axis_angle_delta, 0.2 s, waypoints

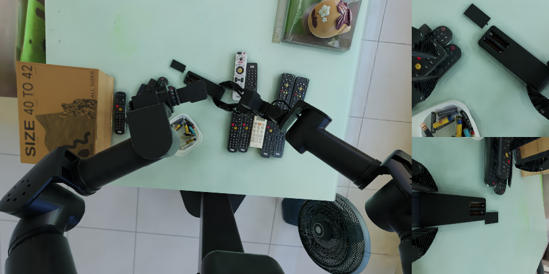R 405 66 22, 28 77 -57, 94 -34 0, 51. L 355 245 96, 7 6 -100, -93 -35 -9, 27. Camera 330 112 788, -13 -2 -99, 10 -100 0

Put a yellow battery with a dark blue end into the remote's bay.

right position: 0.0 0.0 0.0; rotation: 0.24 0.51 0.82 0.2; gripper: 1.0
left position: -6.0 -1.4 -0.3; rotation: -0.04 -0.07 1.00 13.3; gripper: 2.6
